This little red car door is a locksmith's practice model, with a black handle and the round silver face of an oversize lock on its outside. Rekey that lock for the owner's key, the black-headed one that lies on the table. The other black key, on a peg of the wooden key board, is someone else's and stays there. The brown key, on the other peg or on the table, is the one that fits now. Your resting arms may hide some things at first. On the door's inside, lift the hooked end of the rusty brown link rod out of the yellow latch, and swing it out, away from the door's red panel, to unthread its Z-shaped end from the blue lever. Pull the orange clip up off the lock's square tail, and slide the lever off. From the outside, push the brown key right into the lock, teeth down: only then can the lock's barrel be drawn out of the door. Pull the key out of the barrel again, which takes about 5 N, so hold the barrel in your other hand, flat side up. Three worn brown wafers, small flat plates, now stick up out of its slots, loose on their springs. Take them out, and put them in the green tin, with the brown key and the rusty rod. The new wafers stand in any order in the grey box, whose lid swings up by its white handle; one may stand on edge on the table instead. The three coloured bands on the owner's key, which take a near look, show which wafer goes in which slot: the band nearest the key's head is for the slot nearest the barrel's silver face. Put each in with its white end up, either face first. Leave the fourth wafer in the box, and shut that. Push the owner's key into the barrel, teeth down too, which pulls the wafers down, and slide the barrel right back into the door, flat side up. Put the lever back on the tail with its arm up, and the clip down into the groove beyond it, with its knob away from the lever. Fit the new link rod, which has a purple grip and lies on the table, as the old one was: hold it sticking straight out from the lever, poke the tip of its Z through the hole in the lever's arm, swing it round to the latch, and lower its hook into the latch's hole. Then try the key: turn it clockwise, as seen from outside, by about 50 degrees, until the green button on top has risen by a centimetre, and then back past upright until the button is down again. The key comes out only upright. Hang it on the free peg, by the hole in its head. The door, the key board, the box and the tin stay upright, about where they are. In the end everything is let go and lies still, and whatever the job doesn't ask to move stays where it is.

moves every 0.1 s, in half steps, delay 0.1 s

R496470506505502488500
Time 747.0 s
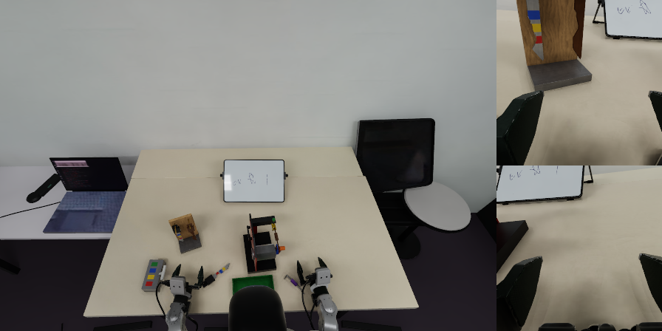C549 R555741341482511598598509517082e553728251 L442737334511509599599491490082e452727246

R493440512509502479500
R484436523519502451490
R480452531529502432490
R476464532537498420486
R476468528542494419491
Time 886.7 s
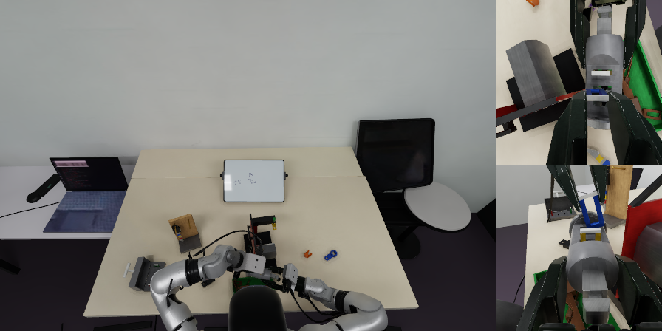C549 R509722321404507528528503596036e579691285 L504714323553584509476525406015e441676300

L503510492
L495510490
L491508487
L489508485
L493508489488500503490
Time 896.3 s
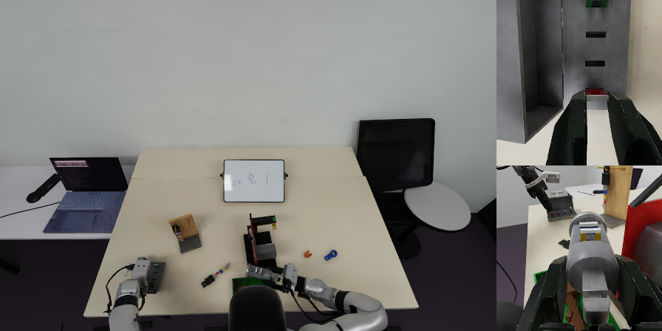C549 R509722321404507528528503596036e579691285 L405745319500593537600501498016e422680270

L500460502
L502468502
L502484500
L500494498
L498496500
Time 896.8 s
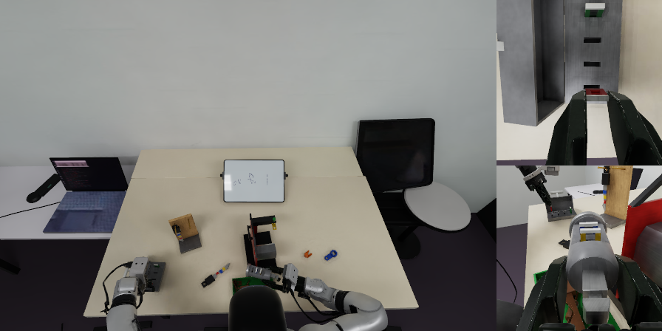C549 R509722321404507528528503596036e579691285 L405740319500593537600500498016e423678269

L498496500
L498496500
hold
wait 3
L518478507500516500490
L535458514502530500490
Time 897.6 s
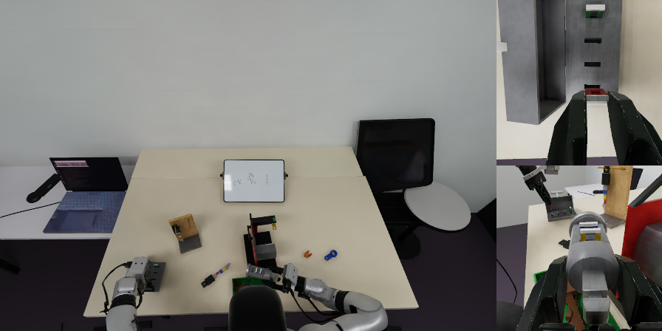C549 R509722321404507528528503596036e579691285 L405739319501593537600500497016e423677269

L576444525506558502490
L608446531508576501490
L632446535510584501490
L638446533510582501490
L639446525512576503490
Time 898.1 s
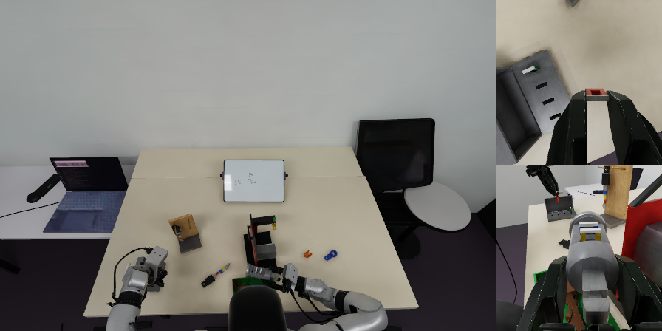C549 R509722321404507528528503596036e579691285 L424727325518591538588502453016e423674268

L641448522510574503490
L643450516510572501490
L641452514510570503490
L636458505510566503490
L632462503512562503490
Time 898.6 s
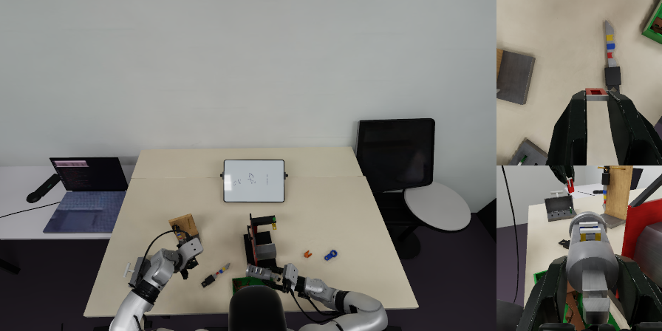C549 R509722321404507528528503596036e579691285 L454716330537588530551508414016e425674276

L608472499510552503490e524514562
L588478498508542503490e524514554
L568482499508532503490
L560482498508528503490
L552486498508526501490
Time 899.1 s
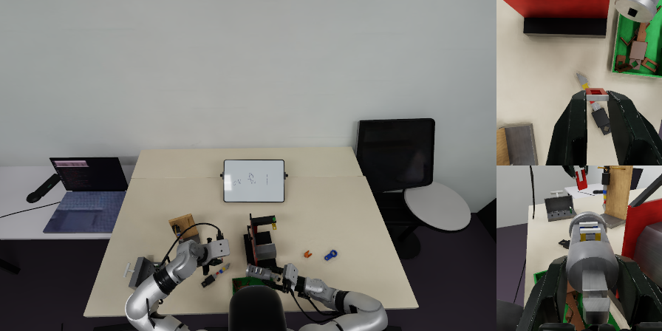C549 R509722321404507528528503596036e579691285 L475711329544587521519513403016e429676287

L548490495506524500490
L547494493504522500490
L547494493506522502490
L545496493506522502490
L545496493506522502490
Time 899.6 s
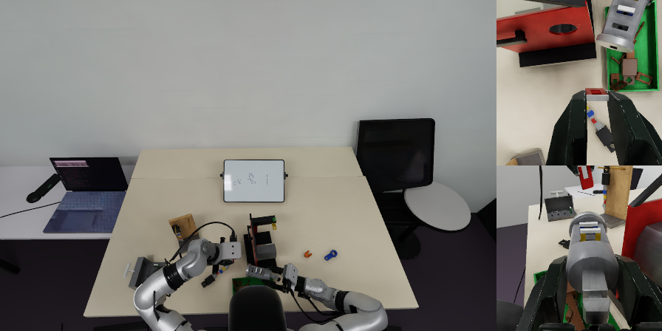C549 R509722321404507528528503596036e579691285 L485709328547587516503516401016e433676293

L545496491506524502490
L545496489506524502490
L543498489506524502490
L543500487506524502490
L543504487506524502490
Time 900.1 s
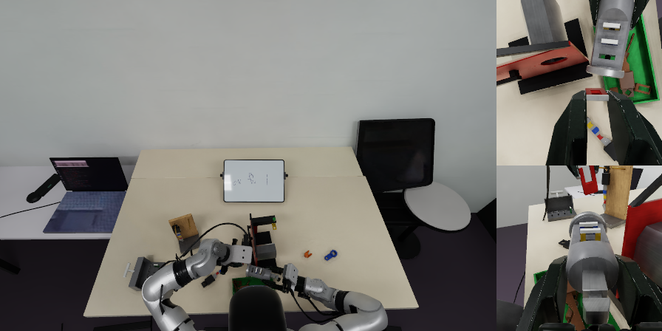C549 R509722321404507528528503596036e579691285 L493709326548587511488519403016e437676297

L543506487506524502490
L533516490504516500490
L522526493504510500490
L512520497504506500490
L510510497504506500490
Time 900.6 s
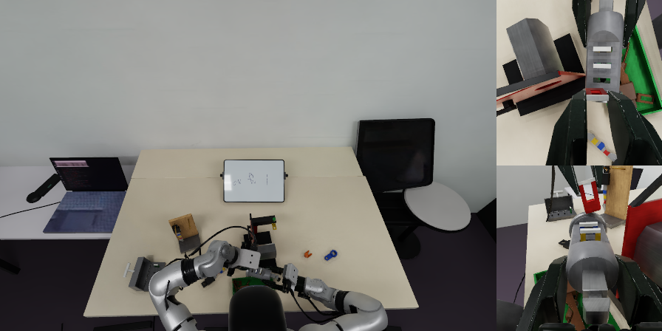C549 R509722321404507528528503596036e579691285 L498713324549587508478521405016e440678300

L508500499
L508500499
L506500498
L506500498
L504498498
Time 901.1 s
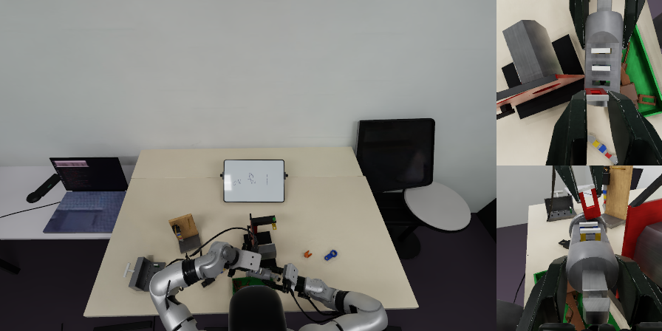C549 R509722321404507528528503596036e579691285 L499713324549587508476522405016e440679300

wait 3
L502504498500500496490
L504510498501502492490
L504512496501502492490
L502506500
L506502498
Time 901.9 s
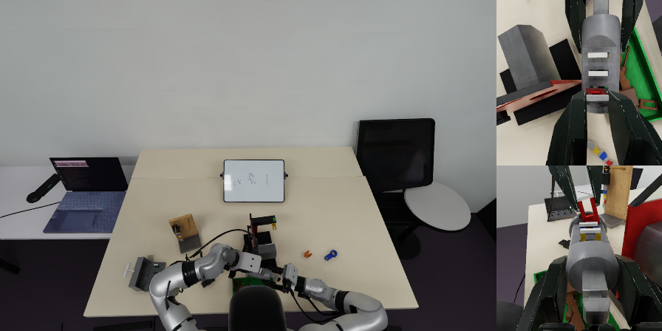C549 R509722321404507528528503596036e579691285 L500715323551585507475523406016e440680300

L508502499
L504502494
L501502490
L497502486
L495502486
